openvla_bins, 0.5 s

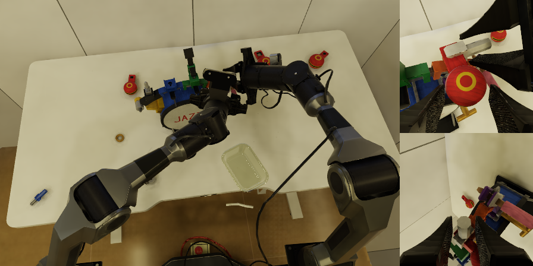R 82 -158 807, -63 -18 76, 15 92 35, 28. L 57 -102 798, 16 -40 90, 98 20 -8, 54. Camera 868, -1 -43 -90

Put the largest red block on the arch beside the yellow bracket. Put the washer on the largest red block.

133 134 121 126 118 124 82 126 133 119 128 128 128 141
